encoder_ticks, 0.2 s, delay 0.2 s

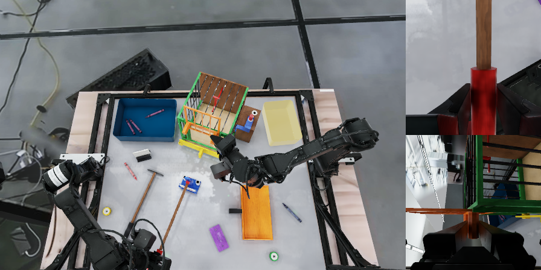R joints 17 90 57 17 65 -78, 46 -31 251, 76 63 -15, -7 -16 -98, 17. L joints -54 113 90 -53 -21 -123, -312 163 96, 3 -42 -91, -34 -86 38, 21. Camera -277 -1 1026, 40 1 -92, -1 -100 -1
2241,3067,2693,2240,2792,1158,17,1429,3332,3067,1440,1814,650,21

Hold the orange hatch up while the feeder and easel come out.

2238,3214,2570,2507,2792,1156,0,1432,3333,3033,1479,1810,653,0
